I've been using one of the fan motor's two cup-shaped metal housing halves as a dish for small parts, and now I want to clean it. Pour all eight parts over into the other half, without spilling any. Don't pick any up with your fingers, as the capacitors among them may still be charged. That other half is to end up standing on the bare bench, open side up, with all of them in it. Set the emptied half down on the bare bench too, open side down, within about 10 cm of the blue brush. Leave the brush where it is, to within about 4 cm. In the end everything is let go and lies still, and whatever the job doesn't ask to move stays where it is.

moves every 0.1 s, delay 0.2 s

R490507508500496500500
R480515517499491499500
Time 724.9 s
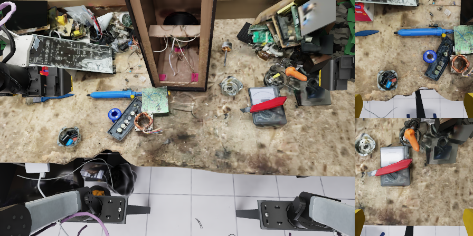C565 R587602317499589546600503497093 L413603321503590544600498497093

R472521523499488499500
R471524527499487499500
R472523528500488499500
R473521528501488499500
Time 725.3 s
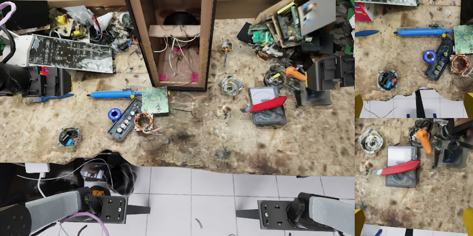C565 R581607321494590544600503506093 L413603321503590544600498497093

R472522528501488498500
R472524528501488498500
R472524527501487498500
R473526527501487498500
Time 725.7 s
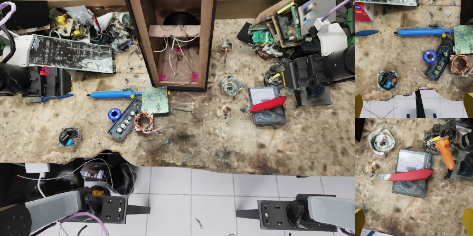C565 R572614329489590541598503519093 L413603321503590544600498497093

R473526527501487498500
R472526526501487498500
R472528526500487499500
R472529525500487499500
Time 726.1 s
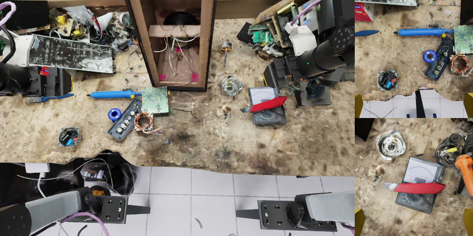C565 R563624338485591538595502533093 L413603321503590544600498497093

R472529524500487499500
R471529523501486499500
R470530522501486500500
R471529522501486500500
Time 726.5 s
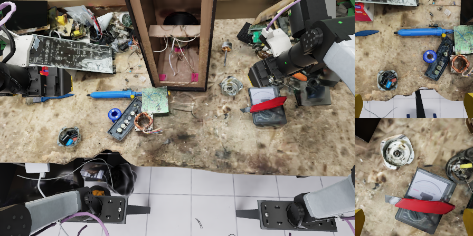C565 R556633346483592534590501543093 L413603321503590544600498497093

R471532521500487501500
R471533520500487501500
R472529519501487502500
R477518515502489503500
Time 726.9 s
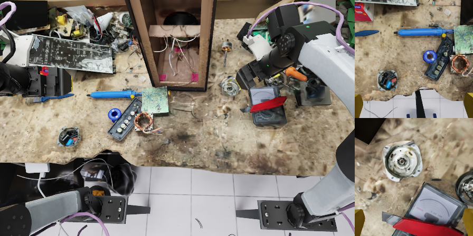C565 R550643351482593531586499552093 L413603321503590544600498497093

R481514512502491503500
R484512509502492503500
R485515507501492503500
R485516505500493503500
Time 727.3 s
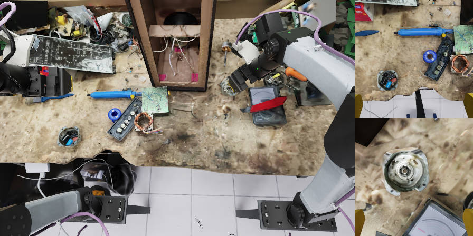C565 R546652355480593530581498559093 L413603321503590544600498497093

R486516502499494503500
R487516500499494503500
R488516498498494503500
R489516498497495503500
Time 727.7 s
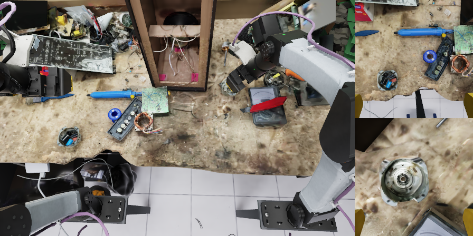C565 R545654357479593531579498561093 L413603321503590544600498497093

R488516498497495502500
R489515497497495502500
R489511496498495503500
R490508496498496503500
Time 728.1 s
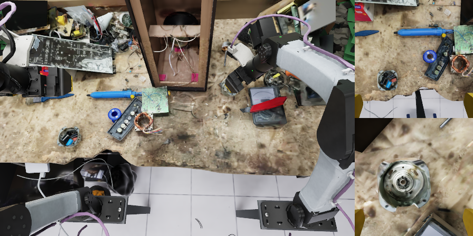C565 R544657358478593530578498563093 L413603321503590544600498497093

R491507495498496503500
R491507495498497502500
R491507495497497502500
R493506495497497502500
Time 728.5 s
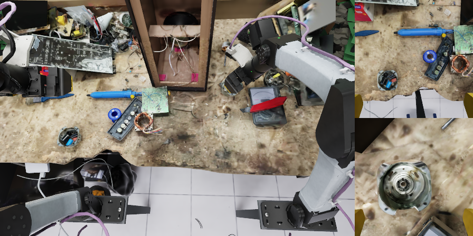C565 R544658359478593530577498564093 L413603321503590544600498497093

R495505497498498502500
R498502498
hold
hold
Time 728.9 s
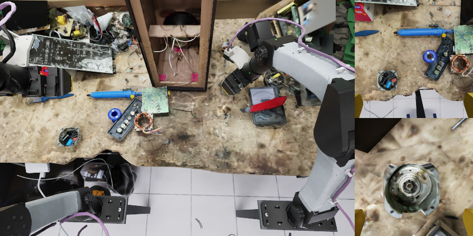C565 R541660358475593528575500566093 L413603321503590544600498497093

hold
hold
R498511503498499502500
R496519505497498505500
R495525507496498506500
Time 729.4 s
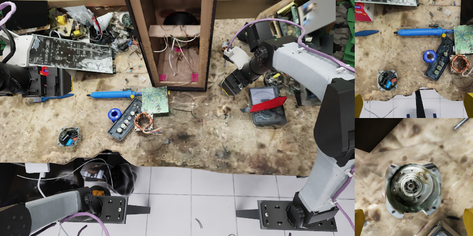C565 R541660357474593528575501566093 L413603321503590544600498497093

R497517507498498505500
R497510508500499504500
R498506509501500503500
R499507509501501503500
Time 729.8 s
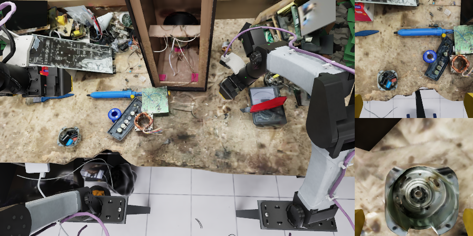C565 R538668357469593521573508568093 L413603321503590544600498497093

R500508508
R500507508
R500506507
R501509506500501502500
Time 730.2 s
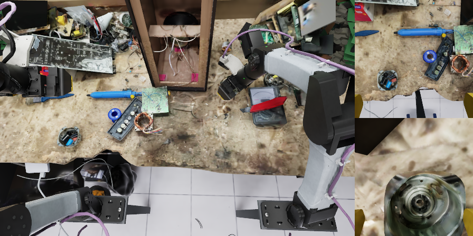C565 R537671358468592522572509569093 L413603321503590544600498497093

R501511504
R501511502
R502510499497501501500
R503510497496501500500
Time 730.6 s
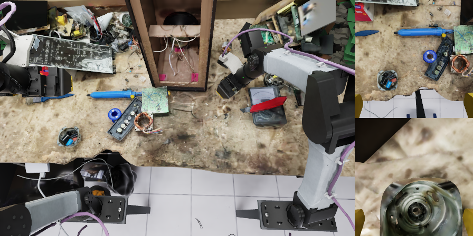C565 R537671361467591525572508569093 L413603321503590544600498497093

R504509496496501500500
R504509496496501500500
R504509496495501500500
R503508496495501500500
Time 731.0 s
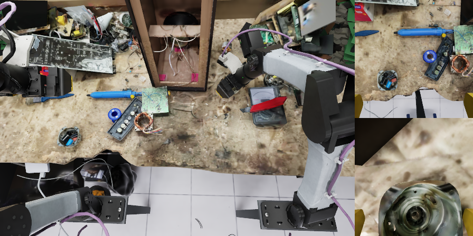C565 R537671361466591525572507569093 L413603321503590544600498497093

R503507496496501500500
R502505494496501500500
R501499496
R501494500
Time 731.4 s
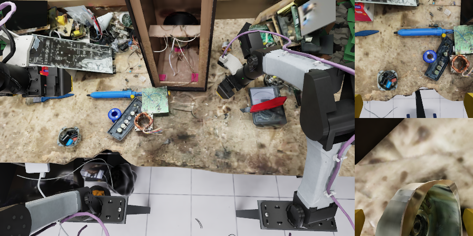C565 R537674361466591523572509569093 L413603321503590544600498497093

R500492503
R500492505503501500500
R500492505503500500500
R500492506504500500500
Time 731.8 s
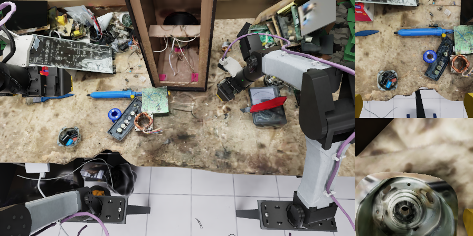C565 R537676359466592520572512569093 L413603321503590544600498497093

R500492505504500500500
R500492505503500500460
R500493504503500500460
R501493504503500500460
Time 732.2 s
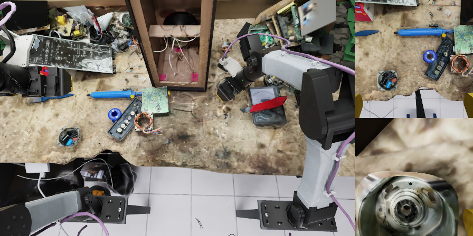C565 R537676359466592519572512568086 L413603321503590544600498497093

R501493504503500500460
R500493504503500500460
R502479501 L494513498497500500500
R503466497 L488526496493500500500
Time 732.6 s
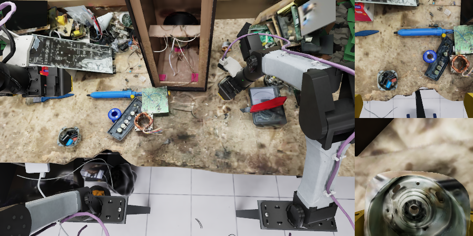C565 R537675359466592520572512568078 L413603321503590544600498497093

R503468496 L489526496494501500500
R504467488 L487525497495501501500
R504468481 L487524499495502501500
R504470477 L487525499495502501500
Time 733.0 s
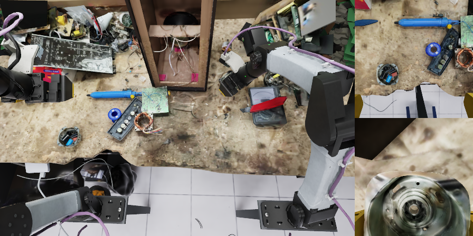C565 R537667359465591523572510569078 L410610319502593538600498499093

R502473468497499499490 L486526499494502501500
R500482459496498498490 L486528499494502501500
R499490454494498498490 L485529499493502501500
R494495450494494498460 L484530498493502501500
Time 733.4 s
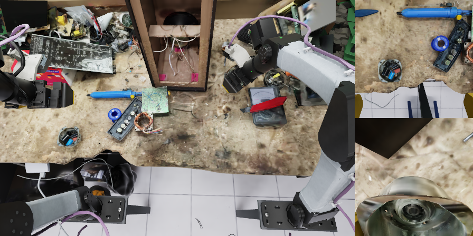C565 R538654354464589527572508569074 L407618318502595532600498499093

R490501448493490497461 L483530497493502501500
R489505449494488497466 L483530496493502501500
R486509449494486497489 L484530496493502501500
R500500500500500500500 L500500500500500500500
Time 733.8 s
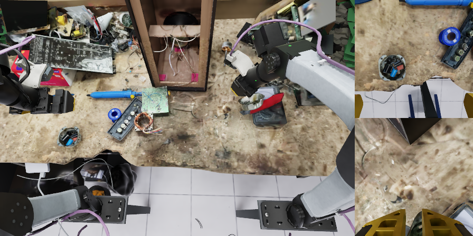C565 R537649342463590525569508572006 L402627317503597525600498499093

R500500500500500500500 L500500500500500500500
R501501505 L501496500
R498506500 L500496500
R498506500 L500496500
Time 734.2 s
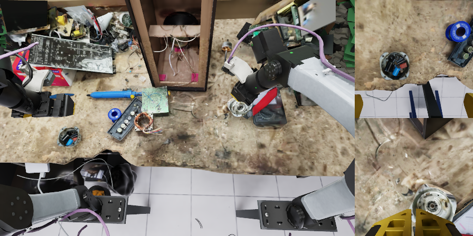C565 R535647336463590524565507575000 L400631317502598521600498499093

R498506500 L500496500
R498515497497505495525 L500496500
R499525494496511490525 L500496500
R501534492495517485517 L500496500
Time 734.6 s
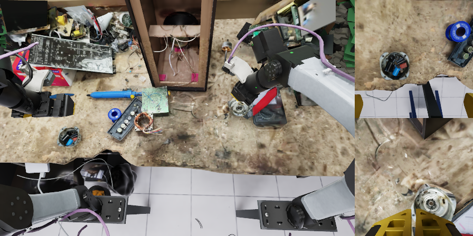C565 R535647336463590524566507575008 L400631317502598521600498499093

R502540491495519482500 L500496500
R504533496496516485500 L500496500
R507533498496516486500 L500497499
R508534498496515486500 L500498499
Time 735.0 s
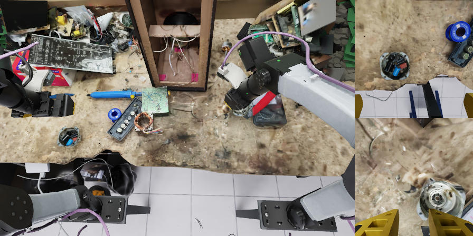C565 R533652333474593524574503567025 L400631317502598521600498499093

R507534496495514486500 L501498499
R505532495495512487500 L501498499
R506529495496510488500 L501499499
R507526495496509489500 L501499498
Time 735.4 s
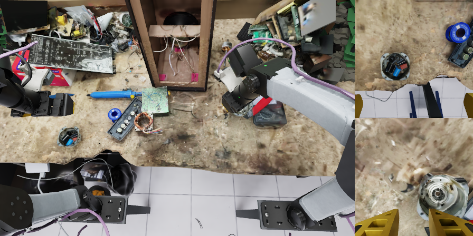C565 R534656333486596525582497557025 L400631317502598522600498499093

R506526495496509489500 L501500498
R506526495496508490500
R506525494496507490500
R506523494496506490500
